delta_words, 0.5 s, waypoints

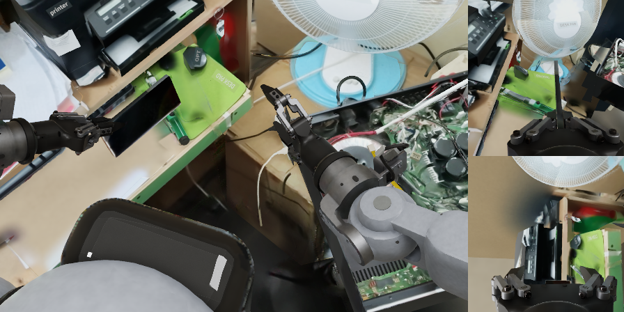R 59 812 510, -47 32 82, 28 94 -21, 89. L -204 888 520, 69 55 48, 69 -29 -67, 9. Camera 1042, 0 89 46, 100 0 0

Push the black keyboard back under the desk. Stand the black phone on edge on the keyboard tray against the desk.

R right 0 open 1 L left 99 down 46 away 5 tipaway 2 tipleft 2 close 9
